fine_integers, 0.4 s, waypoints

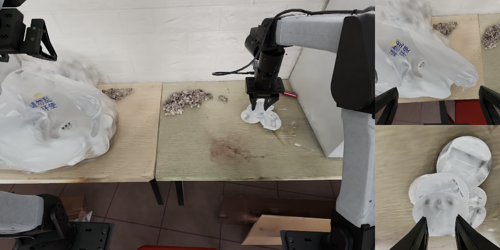R 390 -191 58, -5 -5 -100, -4 -100 5, 34. L 274 347 311, 46 0 -89, 2 -100 1, 98. Camera -86 5 552, 62 4 -78, 4 -100 -2
38992,-19073,5774,30875,-698,-795,3432,27416,34676,31129,30468,418,7336,9820

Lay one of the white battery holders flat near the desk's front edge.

32040,-16666,9468,30915,-746,-672,2394,27414,34674,31130,30467,417,7335,9820
